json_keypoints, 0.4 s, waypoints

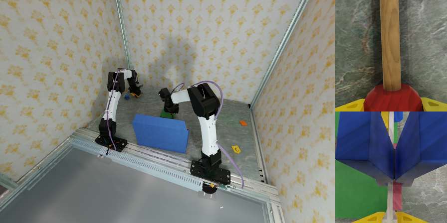R 344 4 86, 63 5 -78, 9 -100 2, 7. L 525 413 23, 19 -4 -98, -17 -98 1, 33. Camera -395 -209 710, 73 25 -64, 32 -95 0
{"right": {"points": [269.0, -1.5, 178.9, 343.1, 17.8, 85.5, 345.7, -9.5, 86.0]}, "left": {"points": [502.2, 418.6, 140.3, 520.4, 387.2, 22.9, 529.6, 439.5, 22.3]}}

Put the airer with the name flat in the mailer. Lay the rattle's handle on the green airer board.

{"right": {"points": [268.4, -1.7, 196.4, 342.9, 13.9, 103.1, 344.8, -6.0, 103.4]}, "left": {"points": [503.0, 418.8, 140.1, 524.1, 403.8, 22.5, 527.6, 423.5, 22.3]}}
